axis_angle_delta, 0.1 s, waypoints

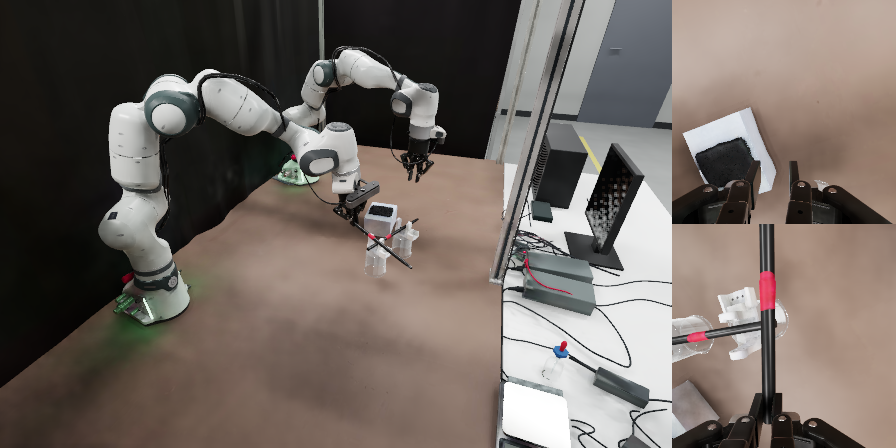R 493 -121 206, 8 21 -97, -56 -80 -22, 11. L 625 226 243, -3 4 -100, 95 -31 -4, 27. Camera 838 -1166 854, -31 80 -52, 93 37 0

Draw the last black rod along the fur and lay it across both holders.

right position: 1.7 9.3 2.0; rotation: 0.04 -0.29 0.96 11.5; gripper: 0.0
left position: 0.7 2.4 0.5; rotation: -0.84 0.07 -0.53 1.7; gripper: 2.7
